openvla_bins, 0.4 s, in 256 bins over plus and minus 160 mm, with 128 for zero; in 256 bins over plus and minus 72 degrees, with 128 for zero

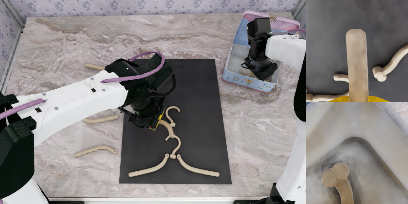R 388 -111 812, 45 17 88, 52 75 -41, 21. L 9 54 670, 29 43 86, 44 -85 28, 12. Camera 704, -2 -44 -90

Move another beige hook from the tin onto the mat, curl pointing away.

128 128 128 128 128 128 57 135 133 124 125 131 129 0
